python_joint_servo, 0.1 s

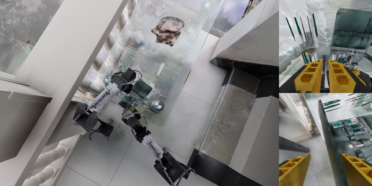R joints 70 117 61 13 3 1, 179 160 15, 29 67 -68, 92 -39 1, 66. L joints -11 101 76 -60 0 -6, 334 251 83, 9 -1 -100, -8 -100 0, 10. Camera 226 88 1043, 12 6 -99, 46 -89 0
right.servo_j([1.223, 2.044, 1.070, 0.219, 0.055, 0.022])
right.gripper.move(0.066)
left.servo_j([-0.187, 1.759, 1.325, -1.050, -0.003, -0.098])
left.gripper.move(0.010)

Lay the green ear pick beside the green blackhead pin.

right.servo_j([1.222, 2.068, 1.040, 0.199, 0.043, 0.037])
left.servo_j([-0.341, 1.961, 1.618, -1.125, -0.018, -0.206])
